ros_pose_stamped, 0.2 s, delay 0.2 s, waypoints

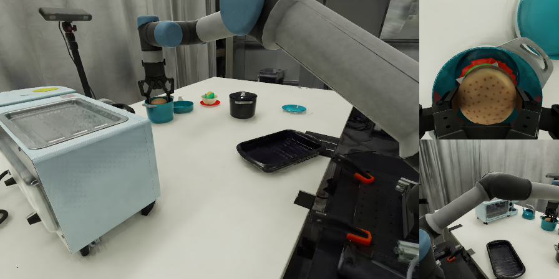R 867 -99 76, 0 0 -100, -67 -74 0, 59. Camera 187 496 348, 52 -72 -45, -82 -58 -3
pose: {position: {x: 0.8668, y: -0.0988, z: 0.0763}, orientation: {x: 0.934, y: -0.358, z: 0.000, w: 0.001}}
gripper: {position: 0.0595}

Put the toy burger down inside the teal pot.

pose: {position: {x: 0.8670, y: -0.0993, z: 0.0756}, orientation: {x: 0.934, y: -0.358, z: -0.004, w: 0.004}}
gripper: {position: 0.0705}
